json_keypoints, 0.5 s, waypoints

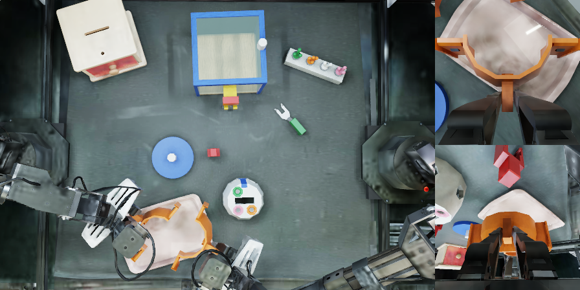R -200 1 95, 31 56 -77, -88 48 -1, 12. L -129 184 79, -27 -34 -90, -78 62 0, 12. Camera 0 -2 870, 5 0 -100, 1 -100 0
{"right": {"points": [-236.9, -65.9, 187.1, -185.7, -6.6, 94.9, -213.5, 8.6, 94.6]}, "left": {"points": [-96.6, 223.9, 186.9, -141.4, 193.5, 78.7, -116.5, 173.7, 78.6]}}

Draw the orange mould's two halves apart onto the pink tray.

{"right": {"points": [-288.5, 0.6, 166.6, -230.9, 54.1, 75.4, -246.1, 67.2, 75.7]}, "left": {"points": [-97.3, 227.1, 184.5, -137.6, 194.6, 75.8, -122.0, 182.1, 75.6]}}
